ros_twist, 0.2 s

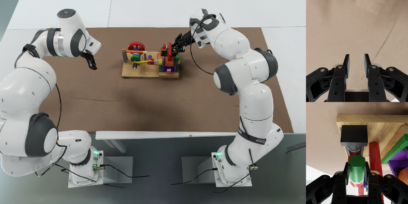R 652 -101 80, 2 73 -69, -100 2 0, 30. L 430 341 204, 1 0 -100, -95 -32 -1, 28. Camera -179 1 1049, 42 2 -91, 0 -100 -2

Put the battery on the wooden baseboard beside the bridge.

right_twist: {linear: {x: -0.005, y: 0.012, z: -0.016}, angular: {x: 0.00, y: 0.00, z: 0.00}}
right_gripper: {position: 0.000}
left_twist: {linear: {x: 0.000, y: 0.000, z: 0.000}, angular: {x: 0.00, y: 0.00, z: 0.00}}
left_gripper: {position: 0.028}
